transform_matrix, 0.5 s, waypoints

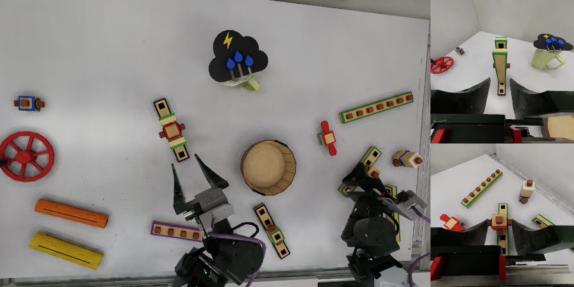R 349 -315 58, 79 -55 -26, -58 -81 -4, 58. L 374 171 135, 89 43 -12, 43 -90 -3, 46. Camera 449 208 702, -5 -17 -98, 4 -99 16
right matrix: 0.192 -0.583 0.789 0.349 -0.185 -0.811 -0.554 -0.315 0.964 -0.040 -0.264 0.058; gripper: 0.058
left matrix: 0.119 0.431 0.895 0.374 0.020 -0.902 0.431 0.171 0.993 -0.034 -0.116 0.135; gripper: 0.046

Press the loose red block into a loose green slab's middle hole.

right matrix: 0.207 -0.597 0.775 0.347 -0.185 -0.802 -0.569 -0.320 0.961 -0.026 -0.276 0.053; gripper: 0.046
left matrix: 0.121 0.430 0.895 0.375 0.019 -0.902 0.431 0.171 0.992 -0.035 -0.117 0.135; gripper: 0.047
